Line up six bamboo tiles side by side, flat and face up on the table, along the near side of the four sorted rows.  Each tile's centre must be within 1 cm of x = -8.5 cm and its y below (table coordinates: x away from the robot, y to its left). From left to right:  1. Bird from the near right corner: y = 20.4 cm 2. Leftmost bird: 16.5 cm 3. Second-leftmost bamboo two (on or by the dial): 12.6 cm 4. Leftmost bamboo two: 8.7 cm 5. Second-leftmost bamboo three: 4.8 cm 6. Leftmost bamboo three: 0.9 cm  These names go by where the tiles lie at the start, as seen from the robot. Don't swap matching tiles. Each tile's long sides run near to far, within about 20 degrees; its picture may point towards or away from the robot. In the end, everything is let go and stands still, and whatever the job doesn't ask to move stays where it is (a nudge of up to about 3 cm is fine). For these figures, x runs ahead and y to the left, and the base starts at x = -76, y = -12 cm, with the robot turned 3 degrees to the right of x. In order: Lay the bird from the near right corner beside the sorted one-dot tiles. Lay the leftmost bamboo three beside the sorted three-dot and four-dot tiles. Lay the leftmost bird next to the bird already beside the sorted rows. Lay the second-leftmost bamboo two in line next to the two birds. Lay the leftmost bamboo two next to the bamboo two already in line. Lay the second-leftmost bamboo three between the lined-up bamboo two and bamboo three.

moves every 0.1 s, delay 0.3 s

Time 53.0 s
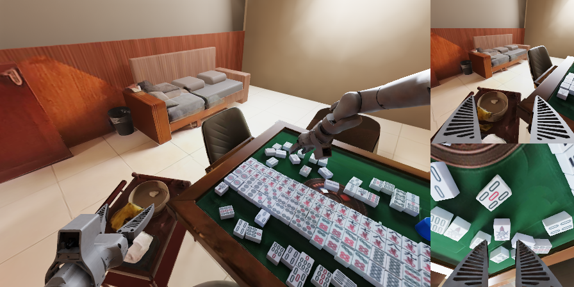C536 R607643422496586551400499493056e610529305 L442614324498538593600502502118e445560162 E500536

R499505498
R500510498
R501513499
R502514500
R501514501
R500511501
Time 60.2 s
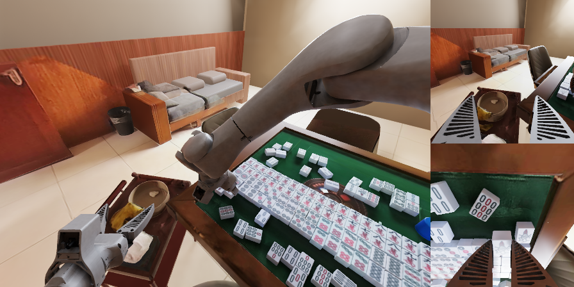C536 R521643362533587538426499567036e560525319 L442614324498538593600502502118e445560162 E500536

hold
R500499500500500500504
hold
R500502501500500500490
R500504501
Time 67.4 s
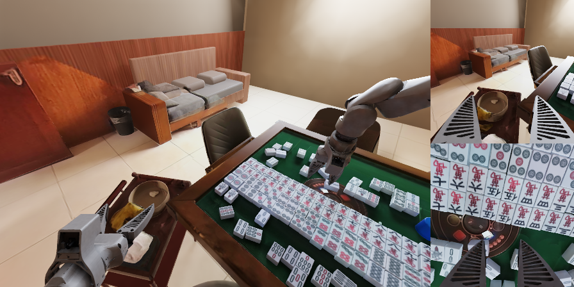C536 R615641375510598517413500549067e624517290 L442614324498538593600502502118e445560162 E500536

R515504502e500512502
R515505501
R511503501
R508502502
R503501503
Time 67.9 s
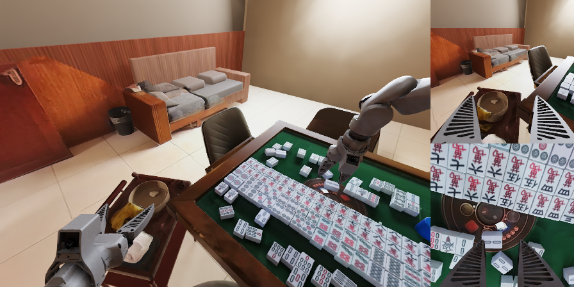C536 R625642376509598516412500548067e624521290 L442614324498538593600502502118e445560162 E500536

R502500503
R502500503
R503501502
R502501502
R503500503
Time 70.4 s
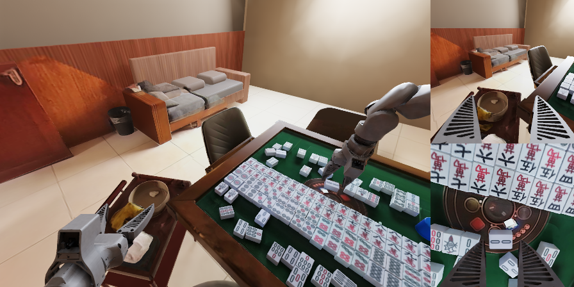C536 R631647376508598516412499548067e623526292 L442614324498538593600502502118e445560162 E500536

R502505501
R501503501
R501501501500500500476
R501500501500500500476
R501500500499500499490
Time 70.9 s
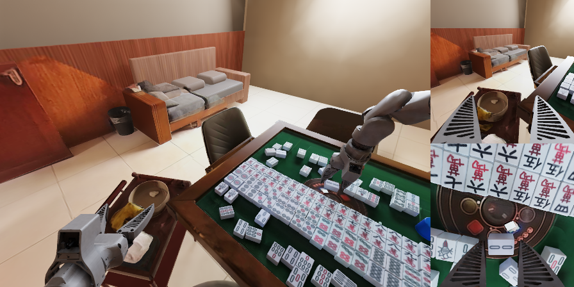C536 R631651376508598516412499548067e623528293 L442614324498538593600502502118e445560162 E500536

R500500500499500499493
R499500500500500500493
R499500500500500501493
R500494499
R501488499
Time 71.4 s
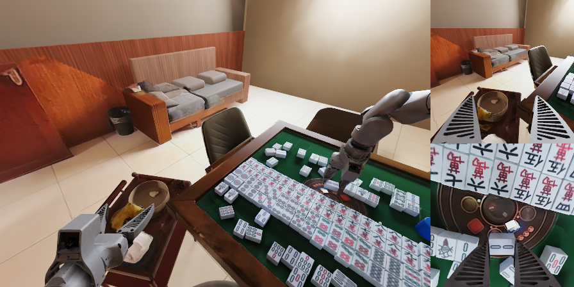C536 R631652377509598516412500548051e622528293 L442614324498538593600502502118e445560162 E500536

R500479500
R500473500
R489476498500496500490
R477483496500491500490
R470491494500487500490e506494491
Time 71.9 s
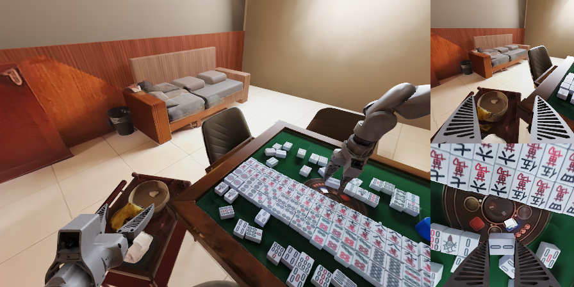C536 R631646377508598516412500547051e623526292 L442614324498538593600502502118e445560162 E500536

R468496493500486500504e505497492
R470500492500488500500
R470499493500487500490
R467498496501486500490
R469498496501488500490
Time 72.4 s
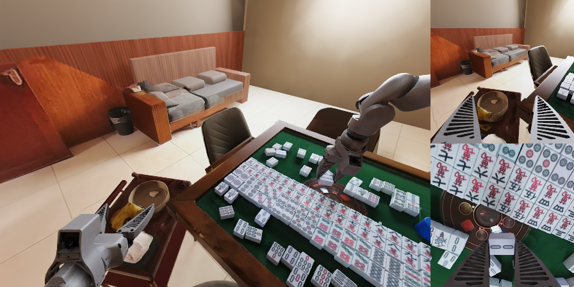C536 R618641374505599516405500530050e625521290 L442614324498538593600502502118e445560162 E500536

R468498496501488500504
R466498496501486500500
R469498496500487501490
R469498496500487500490e497503504
R467499494500485500490e497503505
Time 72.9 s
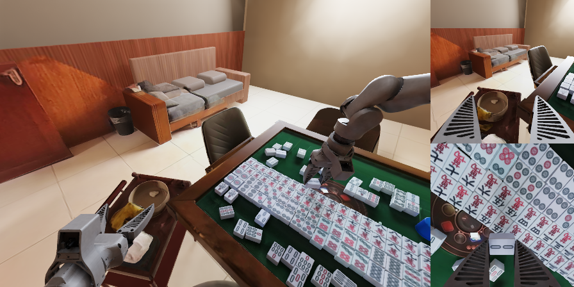C536 R602641370502598517400500507050e625519289 L442614324498538593600502502118e445560162 E500536

R471503490499487500504
R470502491499488500500
R465500492500486500490
R469501492500487499490
R469501492500487499490
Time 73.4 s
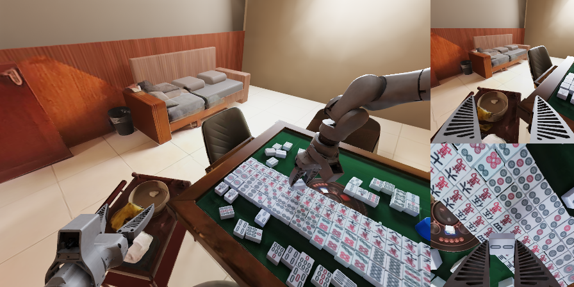C536 R586640368497598518401499484050e623519292 L442614324498538593600502502118e445560162 E500536

R466501493500485500504
R469501493499486500500e492505510
R470501492499487500490e491506511
R469504489499486499490
R470503490499487499490
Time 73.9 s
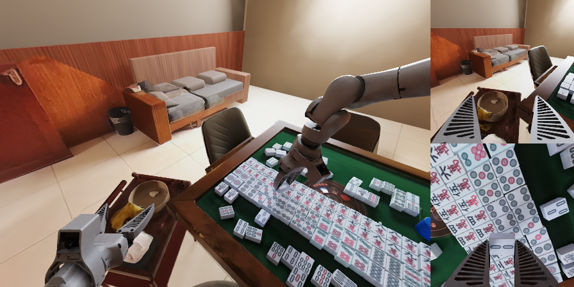C536 R569639365492598517408500461050e619517296 L442614324498538593600502502118e445560162 E500536

R469501492500487500504
R467501492500485500500
R469501492500487500490
R469503491499488499490
R469504492499489499490
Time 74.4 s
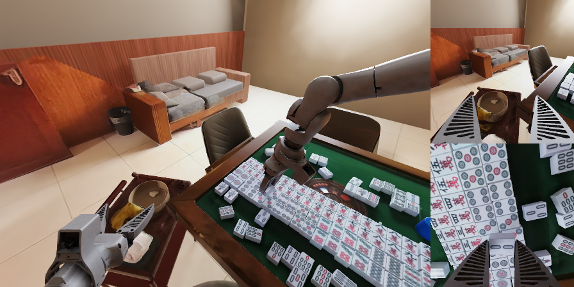C536 R553640361489598515420500440050e613518302 L442614324498538593600502502118e445560162 E500536

R474503494500491499504e486508511
R479505495500495499500e490509508
R485508494499499499490
R485506494
R486504497500500500504
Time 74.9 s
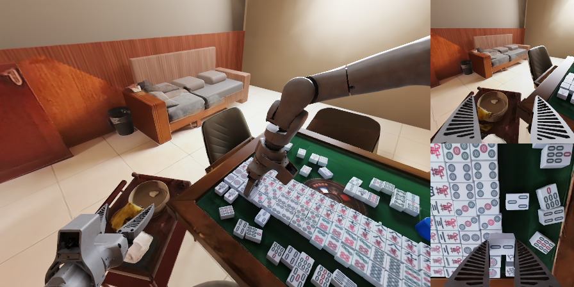C536 R538640358486598513432500427050e605519308 L442614324498538593600502502118e445560162 E500536

R488503498
R493502500500500501490
R495501500
R495501500
R494501501501500500504
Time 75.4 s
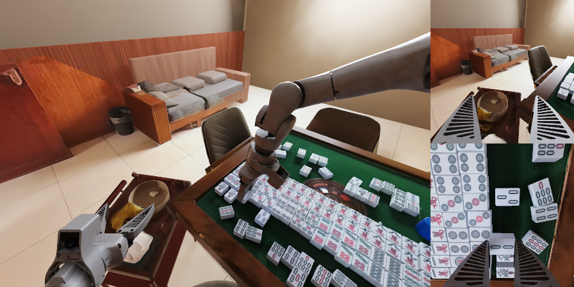C536 R532643356487599511433500426050e601521310 L442614324498538593600502502118e445560162 E500536

R493502499
R492502498500500500490
R493502498
R495501500500500500504
R497500501
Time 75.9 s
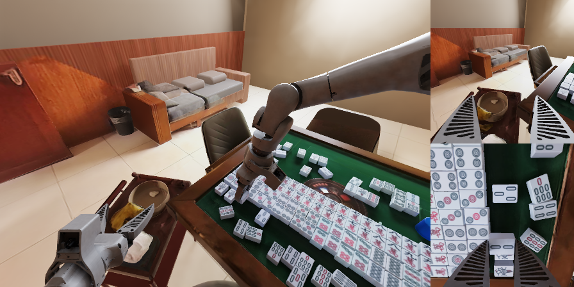C536 R529643356487598512433500426050e600521311 L442614324498538593600502502118e445560162 E500536

R498500501500501500490
hold
hold
R499500500500500501504
hold
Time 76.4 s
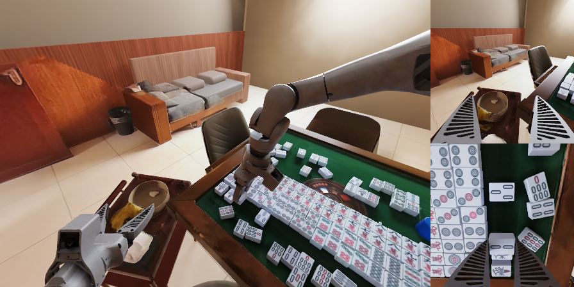C536 R528644355487598512433500426050e599521312 L442614324498538593600502502118e445560162 E500536

R501500500500500500490
hold
hold
R500502500500499500504
R499504500
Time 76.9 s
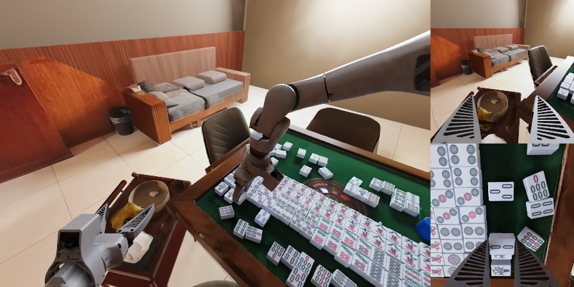C536 R528644355487598512432500426050e599522312 L442614324498538593600502502118e445560162 E500536

R499508500500500500490
R499510500
R500512500
R501512500500500500504
R502511501
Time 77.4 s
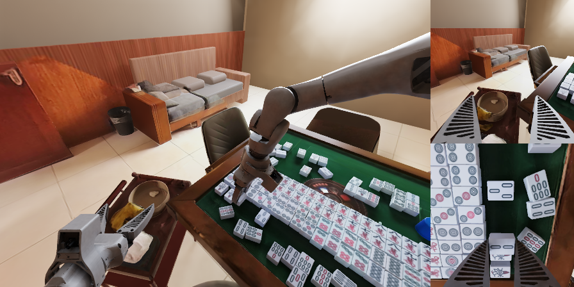C536 R527645355486598512433500426050e599523312 L442614324498538593600502502118e445560162 E500536

R501510501499500499490
R499507502
R497505503
R497503503500500500504
R497502502
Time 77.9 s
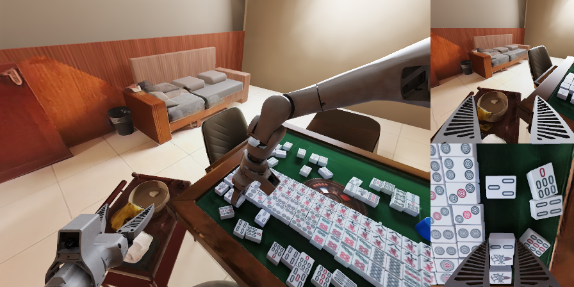C536 R526650356486598512433500426050e598525313 L442614324498538593600502502118e445560162 E500536

R497501502500500500490
R496500503
R496501503
R497501502499500500504
hold
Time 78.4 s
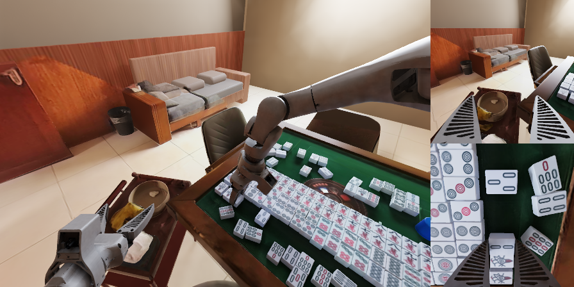C536 R525651358487598512433500426050e596526314 L442614324498538593600502502118e445560162 E500536

R500501499500499500490
R501501498
R503501497500500500504
R502500499
R501500500500500500490
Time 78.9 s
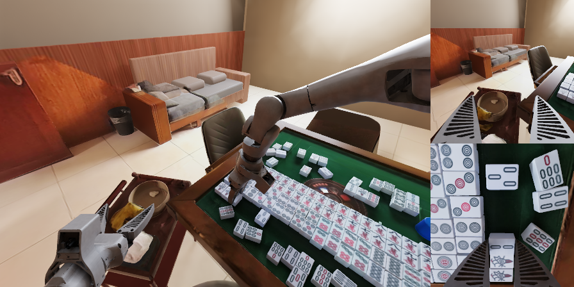C536 R524651359486598512433500426050e594527314 L442614324498538593600502502118e445560162 E500536

hold
hold
R501500500500500500514
R501500500500500500508
hold
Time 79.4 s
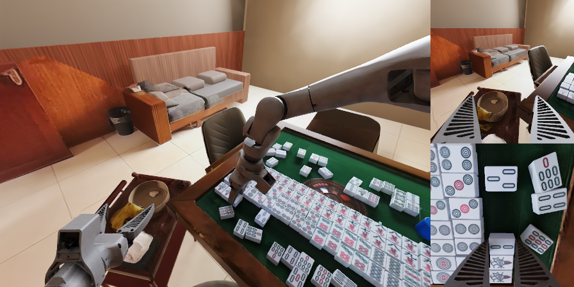C536 R524651358486598512433500426050e595527314 L442614324498538593600502502118e445560162 E500536

hold
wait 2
R501497500
R500493500
R500484500
R501477499
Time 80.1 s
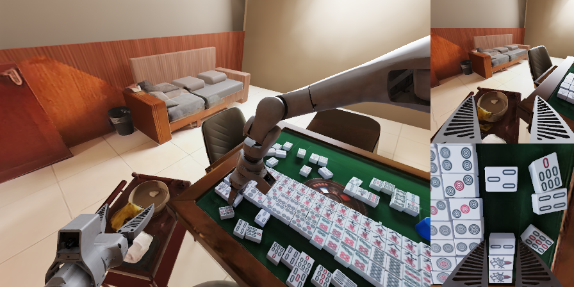C536 R524651358486598512433499426058e595526314 L442614324498538593600502502118e445560162 E500536

R509478511502505500460
R517482521504510501460
R513489516503507501462
R515495517503508501486
R520497522504511502500
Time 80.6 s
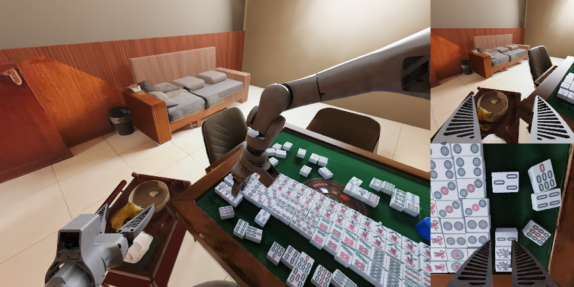C536 R527643361487598514430501429026e597522313 L442614324498538593600502502118e445560162 E500536

R524498527504513502500
R514498516502508501500e509508495
R515499516503508501500e509509495
R520500520503510502500
R524500525504512502500
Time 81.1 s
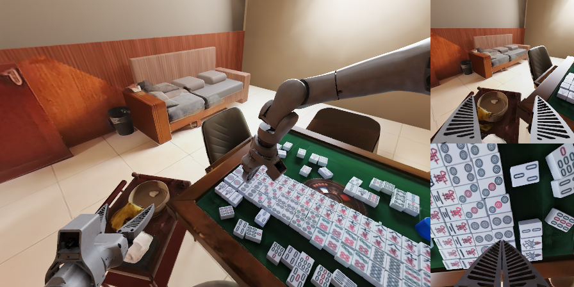C536 R536641372488597523419504441000e603522309 L442614324498538593600502502118e445560162 E500536

R515500515502508501500
R515501514502508501500
R520500522504511501500
R525500526504513501500
R525500525504513502500
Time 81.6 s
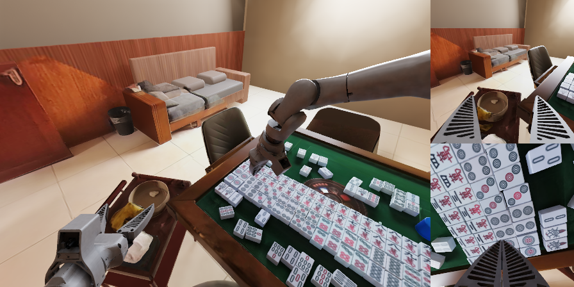C536 R545640382490595530411505454000e607525307 L442614324498538593600502502118e445560162 E500536

R525500526505513502500e507512495
R526500526504513502500
R524500525504513502500
R524499526505513502500
R523499527505513502500
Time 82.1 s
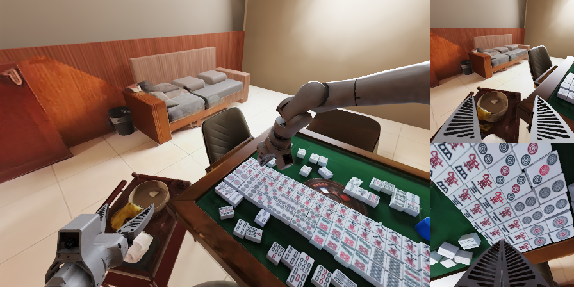C536 R557639396496592540404507474000e610528305 L442614324498538593600502502118e445560162 E500536

R524499527504513502500
R523499526504512502500
R522499526504512502500
R522499527505513502500
R522499527505513502500e493516504
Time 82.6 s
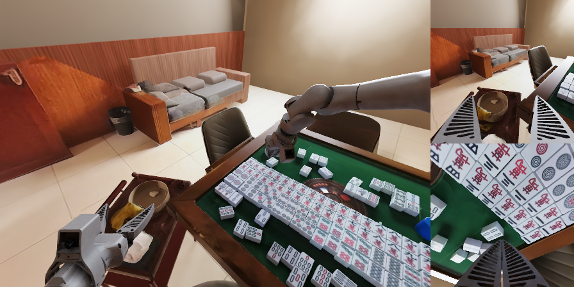C536 R571638410503588548400505497000e610533305 L442614324498538593600502502118e445560162 E500536

R522500526504512502500e491517505
R524504524503511501500
R522504523503510501500
R517502522503508501500
R507502512502504501500
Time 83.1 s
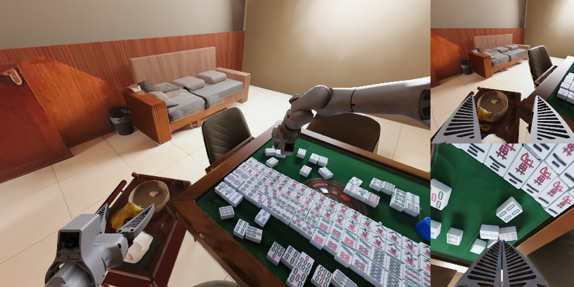C536 R583636425512583554402502519000e607538307 L442614324498538593600502502118e445560162 E500536

R504503509
R506504511
R508505511
R505505508499501500500
R504505506
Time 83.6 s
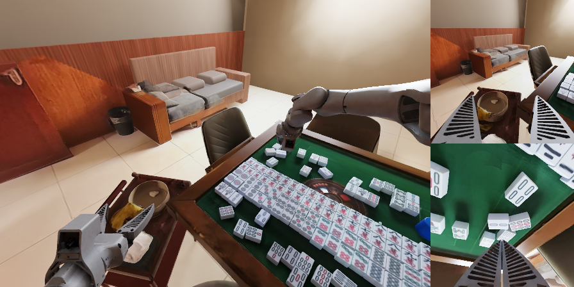C536 R591637433516581556404500528000e602542309 L442614324498538593600502502118e445560162 E500536

R499504503
R499504501
R500503502
R501503503
R501504503
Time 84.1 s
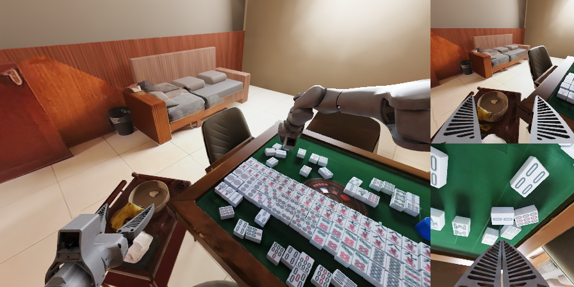C536 R595638437517581556404500529000e596545312 L442614324498538593600502502118e445560162 E500536

R501504502
R501504501
R500504500
R499504499
R498503498
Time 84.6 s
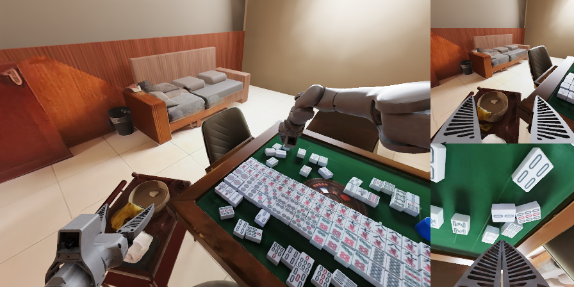C536 R596638440517581556404499529000e592546313 L442614324498538593600502502118e445560162 E500536

R499503498
R499503498
R499503498
R499502498
hold
hold
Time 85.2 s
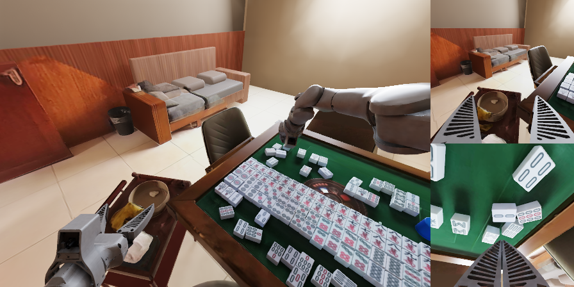C536 R596638440517581556404500529000e590547313 L442614324498538593600502502118e445560162 E500536

hold
hold
hold
hold
hold
R500503500
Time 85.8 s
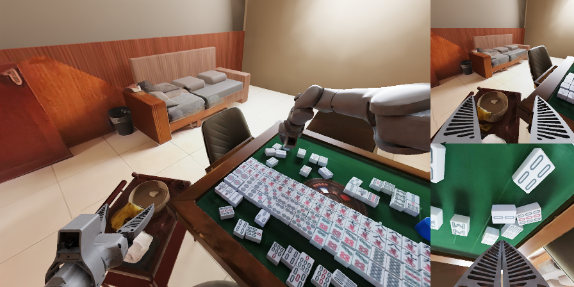C536 R596639440517582555404500529000e590548313 L442614324498538593600502502118e445560162 E500536

R500507500
R500513499
R499517499
R499516499
R498513500
R498511501
R498511500
R498511499
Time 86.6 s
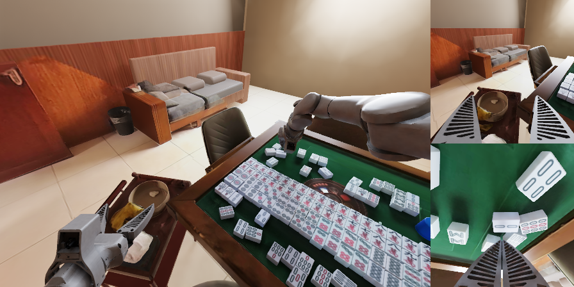C536 R597645439517582555404500529000e589551313 L442614324498538593600502502118e445560162 E500536

R498509499
R496506496
R496503494
R498498494
R497498492
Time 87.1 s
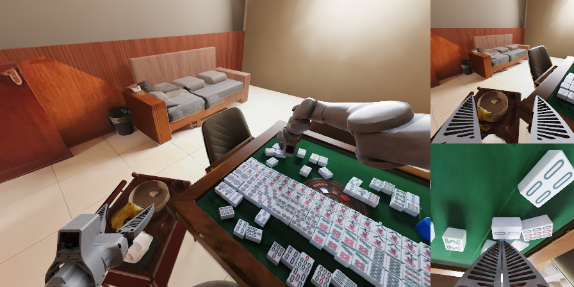C536 R597650438517582555404500529000e586555313 L442614324498538593600502502118e445560162 E500536

R496498493
R496498493
R496496494
R497494495
R498488498
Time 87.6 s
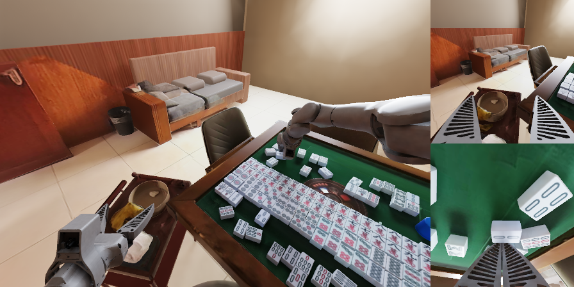C536 R596650434517582555404501528000e596551311 L442614324498538593600502502118e445560162 E500536

R498483501
R496482497501501501540
R492484491501501501540
R492486490501501502540
R493489492501501502534
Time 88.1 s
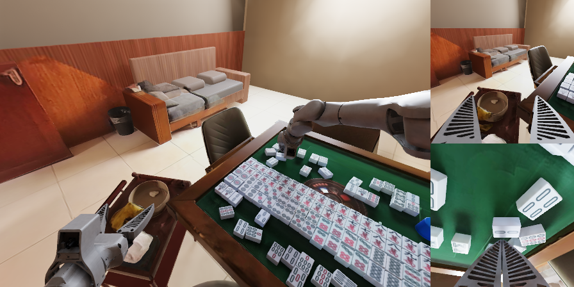C536 R595647431517582555404501529006e601547309 L442614324498538593600502502118e445560162 E500536

R495491494501501501524
R494493496501501501510
R495494497
R496494497
R496494498
